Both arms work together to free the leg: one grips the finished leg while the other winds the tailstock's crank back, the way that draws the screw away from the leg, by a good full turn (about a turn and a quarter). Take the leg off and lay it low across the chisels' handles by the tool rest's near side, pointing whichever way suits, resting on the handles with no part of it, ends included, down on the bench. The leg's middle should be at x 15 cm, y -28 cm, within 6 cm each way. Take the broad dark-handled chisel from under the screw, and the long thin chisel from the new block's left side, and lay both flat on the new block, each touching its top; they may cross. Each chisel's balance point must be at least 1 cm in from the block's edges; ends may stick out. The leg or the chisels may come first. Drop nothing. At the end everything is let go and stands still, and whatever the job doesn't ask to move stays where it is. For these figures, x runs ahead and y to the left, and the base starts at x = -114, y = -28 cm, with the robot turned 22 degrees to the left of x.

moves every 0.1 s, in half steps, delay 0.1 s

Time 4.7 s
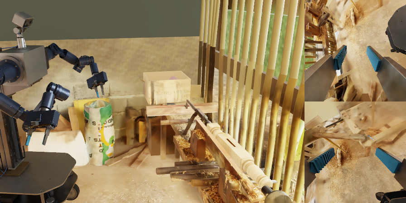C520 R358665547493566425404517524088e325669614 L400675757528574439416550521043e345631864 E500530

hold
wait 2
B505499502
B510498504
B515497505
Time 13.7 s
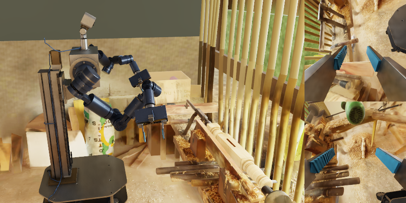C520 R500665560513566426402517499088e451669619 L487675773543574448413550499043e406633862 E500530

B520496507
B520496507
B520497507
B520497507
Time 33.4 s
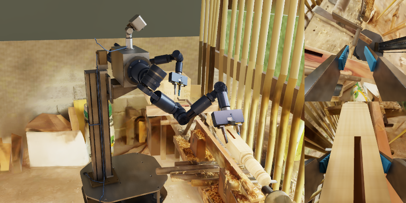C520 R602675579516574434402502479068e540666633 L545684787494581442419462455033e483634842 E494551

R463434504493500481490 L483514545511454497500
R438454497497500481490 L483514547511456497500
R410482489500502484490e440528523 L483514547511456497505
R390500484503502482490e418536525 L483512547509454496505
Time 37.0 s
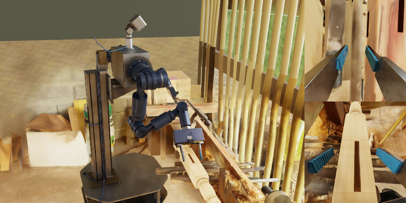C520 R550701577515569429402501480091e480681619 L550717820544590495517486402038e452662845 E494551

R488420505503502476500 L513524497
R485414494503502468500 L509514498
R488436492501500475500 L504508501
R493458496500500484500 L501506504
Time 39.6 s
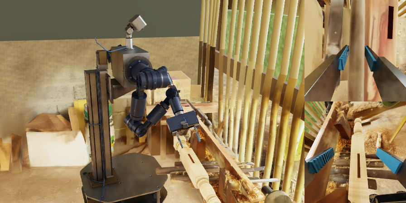C520 R547680577530565431405524481091e479680621 L553710819543590494516486402033e457660844 E494552

L543460479500516500490
L557480468500520500490
L565494462501526498490
L567498461499526498490
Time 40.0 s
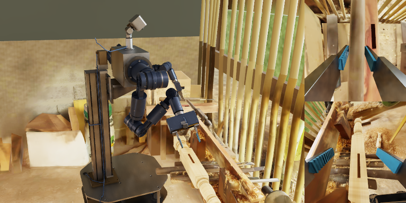C520 R547680577530565431405524481091e479680621 L562703815542590489503486401033e467654843 E494552

L567498461498526499490
L557500466498522499490
L547502472500516500490
L525512484500508500490
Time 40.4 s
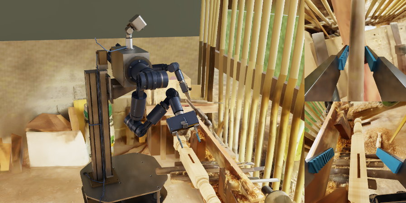C520 R547680577530565431405524481091e479680621 L575704807539590481485486402033e478648838 E494552

L508518494
L501518498
L500512500
L500506500
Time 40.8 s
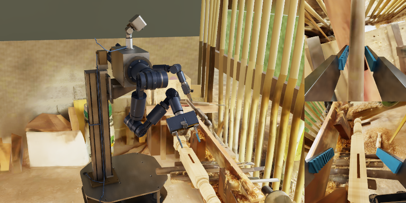C520 R547680577530565431405524481091e479680621 L578707805539590480483486403033e481647835 E494552

hold
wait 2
L500500500500500500515
L500500500500500500515
L500498500500500500509
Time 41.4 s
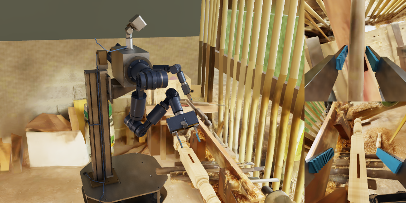C520 R547680577530565431405524481091e479680621 L578707805539590480483486403043e481647835 E494552

hold
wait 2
L500488500
L500476500
L494454498
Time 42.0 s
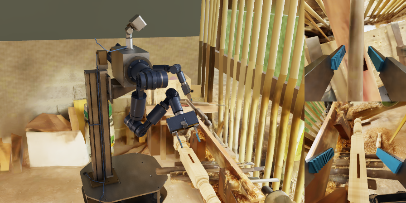C520 R547680577530565431405524481091e479680621 L578707805539590480482486403048e481647836 E494552

L490434497
L474422480
L458416463
L444426447502498501506
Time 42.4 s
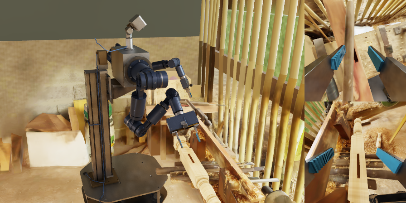C520 R547680577530565431405524481091e479680621 L574692801539590479482485403048e481644837 E494552

L437434435504496501506
L434462417508490502500
L431484404510482503500
L431496398511480505500e527540395
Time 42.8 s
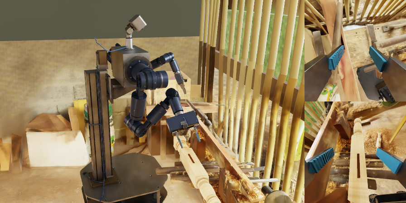C520 R547680577530565431405524481091e479680621 L560680786540591486491489401053e484645832 E494552

L430502395513480506500e526544368
L434512394511482505500
L441520405509482505500
L456546426505490504500e471552396
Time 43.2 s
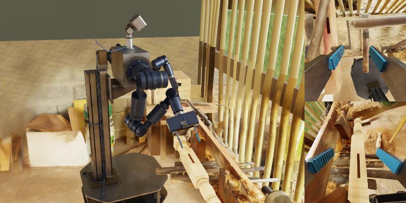C520 R547680577530565431405524481091e479680621 L545682764537593501507498400053e487653809 E494552

L471570440504498501500e434580394
L475582449
L479584457
L486562469
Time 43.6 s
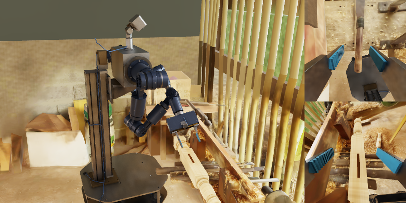C520 R547680577530565431405524481091e479680621 L539697751536593504511501401053e477665790 E494552

L489538480
L496516491
L499504498
hold
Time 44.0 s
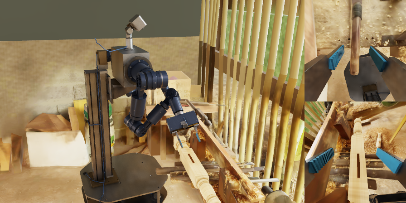C520 R547680577530565431405524481091e479680621 L537705748535594504511500401053e470670785 E494552

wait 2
L506506502
L513514504
L521526506500502500500
L527534508e483508487
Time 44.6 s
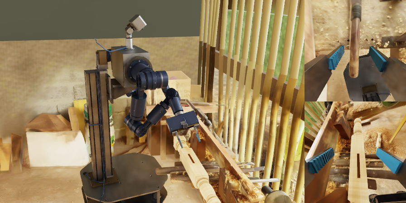C520 R547680577530565431405524481091e479680621 L539707748535593504510500401053e470670785 E494552

L525542507e475512478
L521550500498500499500
L520548502
L518546501
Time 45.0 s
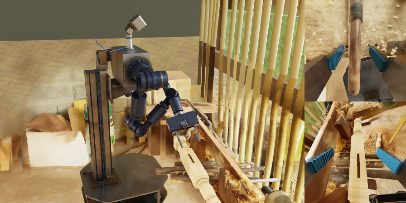C520 R547680577530565431405524481091e479680621 L546716749536593503509500400053e467672784 E494552

L514540502e488504484
L512532501e486502477
L509524498
L506516500
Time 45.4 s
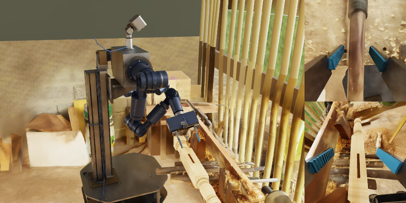C520 R547680577530565431405524481091e479680621 L548725750536593503509500400053e465673783 E494552

L502508501500500500460
L500500500499500502460
L500498500500500500465
L500500500500500500467
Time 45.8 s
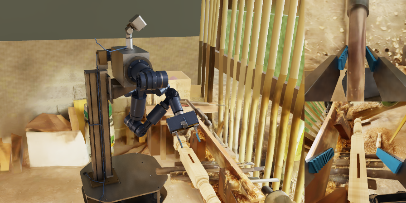C520 R547680577530565431405524481091e479680621 L549727750536593503509500400033e465673783 E494552

L500500500500500500468
L500498500500500500468
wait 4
L496486499
L492474498
L479452500
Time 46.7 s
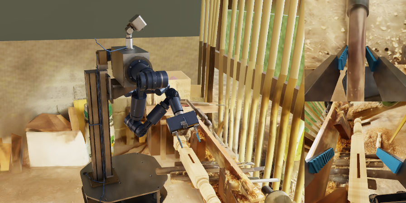C520 R547680577530565431405524481091e479680621 L548725750535593503510500400033e465673782 E494552

L465432505
L456426515e484506483
L451422526500502500490e483506485
L461450558500510500490
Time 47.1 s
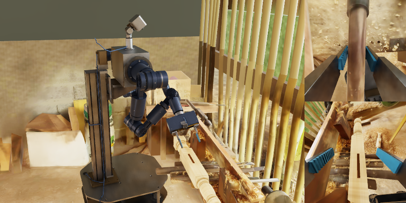C520 R547680577530565431405524481091e479680621 L540710752536593503509500400033e463674782 E494552

L474478586500516500490
L481492605500516500490
L486498610500518500490
L485500612500520500490e477510568
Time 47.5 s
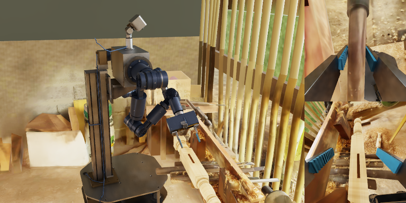C520 R547680577530565431405524481091e479680621 L535705770536593498496499400033e459677792 E494552

L485498612500520500490e475506568
L490502597500512500490
L495504586502508501490
L498510553
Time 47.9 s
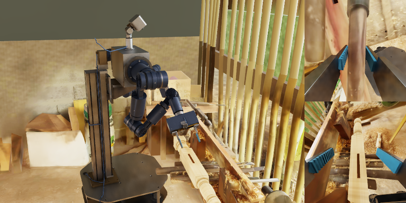C520 R547680577530565431405524481091e479680621 L532706793535593494483500401033e454678806 E494552

L501518527
L499516510
L499512504
L500506500
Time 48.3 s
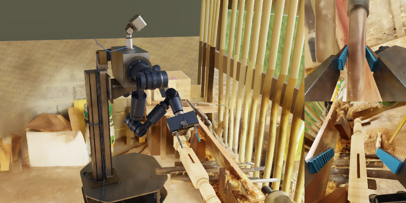C520 R547680577530565431405524481091e479680621 L532708798536593493482500402033e452678811 E494552

hold
hold
hold
L500500500498500499514
L500500500500500500514
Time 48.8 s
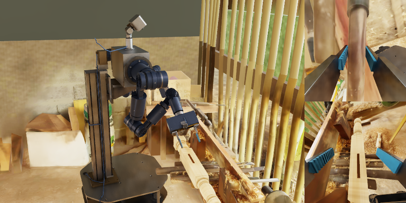C520 R547680577530565431405524481091e479680621 L532709798536593493482500402036e451678811 E494552

L500498500500500500509
hold
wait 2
L500490500
L499482502
